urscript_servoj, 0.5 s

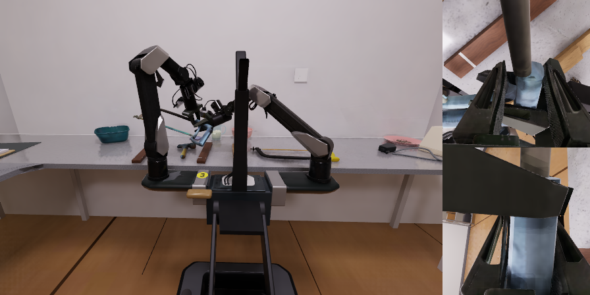R joints 53 143 -112 8 61 23, 214 197 164, -51 82 -27, 49 2 -87, 25. L joints -31 83 -58 35 8 -85, 251 206 192, 39 -16 -91, 74 -53 41, 31. Camera -787 40 389, 95 3 -31, 4 -100 0
servoj([0.9223, 2.5044, -1.9463, 0.1370, 1.0636, 0.4074]) # right
rq_move(184) # right
servoj([-0.5454, 1.4422, -1.0077, 0.6186, 0.1404, -1.4860]) # left
rq_move(167) # left

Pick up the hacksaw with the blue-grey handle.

servoj([0.9224, 2.5086, -1.9421, 0.1405, 1.0635, 0.4062]) # right
rq_move(255) # right
servoj([-0.5481, 1.4469, -1.0245, 0.6305, 0.1443, -1.4922]) # left
rq_move(141) # left
